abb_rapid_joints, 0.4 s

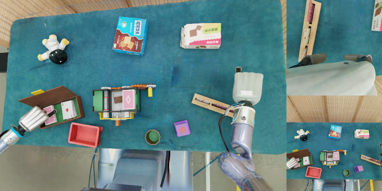R joints 43 -56 3 -96 -29 54 -34, 453 -459 158, 15 6 -99, 99 -9 14, 39, tips -6 95 117, -20 136 140, -25 92 89, -46 87 89, -60 89 72. L joints -23 -74 5 -55 117 67 9, 330 395 53, -9 -7 -99, 60 -80 0, 60, tips 30 88 123, 48 146 135, 43 85 81, 56 87 66, 71 88 55. Camera 342 -253 906, 10 19 -98, 1 -98 -19
T_ROB_R: MoveAbsJ [42.5,-55.8,2.8,-96.3,-29.3,53.8,-33.5], vmax, fine, tool0;
T_ROB_R: g_MoveTo 38.9;
T_ROB_R: Set_thumb [-6.1,95.4,116.7];
T_ROB_R: Set_index [-19.7,136.4,140.4];
T_ROB_R: Set_middle [-25.0,91.5,89.1];
T_ROB_R: Set_ring [-45.7,87.1,88.7];
T_ROB_R: Set_little [-59.6,88.8,71.6];
T_ROB_L: MoveAbsJ [-22.7,-73.7,4.9,-54.8,117.5,66.9,8.7], vmax, fine, tool0;
T_ROB_L: g_MoveTo 60.1;
T_ROB_L: Set_thumb [29.8,88.1,123.2];
T_ROB_L: Set_index [47.7,145.7,135.1];
T_ROB_L: Set_middle [43.3,85.2,81.3];
T_ROB_L: Set_ring [55.8,87.1,66.1];
T_ROB_L: Set_little [71.4,87.6,55.4];

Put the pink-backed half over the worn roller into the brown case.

T_ROB_R: g_MoveTo 45.7;
T_ROB_R: Set_index [-19.7,136.3,140.4];
T_ROB_L: MoveAbsJ [-22.1,-78.0,5.2,-49.0,117.7,68.1,7.6], vmax, fine, tool0;
T_ROB_L: g_MoveTo 43.4;
T_ROB_L: Set_thumb [29.9,87.9,123.5];
T_ROB_L: Set_index [47.7,145.6,135.1];
